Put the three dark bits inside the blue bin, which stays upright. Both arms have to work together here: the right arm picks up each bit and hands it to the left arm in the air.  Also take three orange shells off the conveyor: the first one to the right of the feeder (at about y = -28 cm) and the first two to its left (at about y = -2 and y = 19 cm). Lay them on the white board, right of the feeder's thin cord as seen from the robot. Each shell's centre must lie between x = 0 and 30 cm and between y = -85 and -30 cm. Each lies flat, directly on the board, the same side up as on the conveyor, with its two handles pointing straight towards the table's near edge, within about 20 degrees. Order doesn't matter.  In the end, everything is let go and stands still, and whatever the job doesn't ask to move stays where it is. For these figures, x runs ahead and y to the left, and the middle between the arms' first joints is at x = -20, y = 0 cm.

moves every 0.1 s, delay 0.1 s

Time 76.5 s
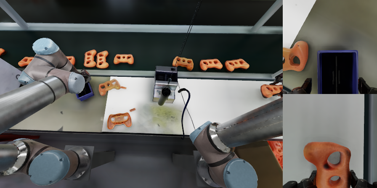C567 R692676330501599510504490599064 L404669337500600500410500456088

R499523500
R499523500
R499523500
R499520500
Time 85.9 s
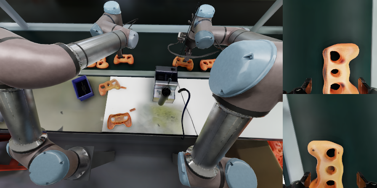C567 R569675393500600499526500597088 L462674402500600500498500400088

hold
hold
hold
hold
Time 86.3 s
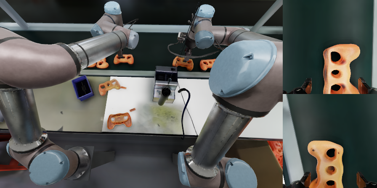C567 R569675393500600499526500597088 L462675402500600500498500400088

hold
R500503498 L502502497
R499505496 L505504495500501500500
R499508495 L506507494
R499511495 L506510494500502500500
R499513496 L505513496
R499516497 L503516497
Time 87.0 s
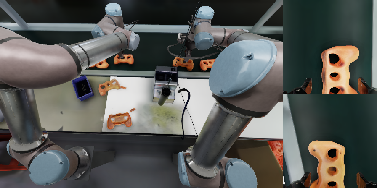C567 R569676392500600499526501597088 L463676401500600500497500400088

R500519498 L502519498
R500521499 L501520499
R500522499 L500520499
R500522500 L500521499
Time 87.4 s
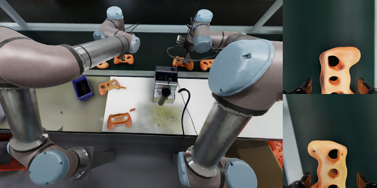C567 R569680391500600500526500597088 L464680401500600500496500400088

R500522500 L500521499
R500523500 L500521499
R500519499 L500517499
R500515499 L500513499
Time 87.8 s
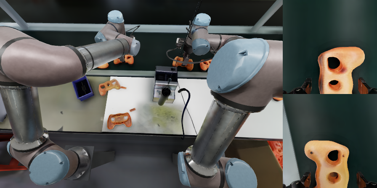C567 R569685392500600500526500597088 L464686401500600500496500400088

R500510499500500500460 L500508499499500500460
R500506499500500500460 L500505500499500500460
R500503499500500500460 L500502500499500500460
R500502499
